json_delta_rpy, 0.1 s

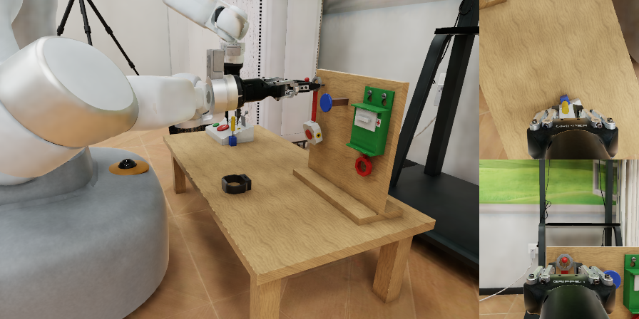R 602 -140 462, 100 -8 5, -8 -100 0, 32. L 540 186 299, -1 -3 -100, -95 31 0, 28. Camera 162 -740 559, 37 85 -36, 92 -40 0

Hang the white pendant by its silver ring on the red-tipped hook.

{"right": {"position": {"x": 1.3, "y": -0.8, "z": -4.1}, "rotation": {"roll": -0.1, "pitch": -0.4, "yaw": -0.2}, "grip": 0.21}, "left": {"grip": 0.29}}
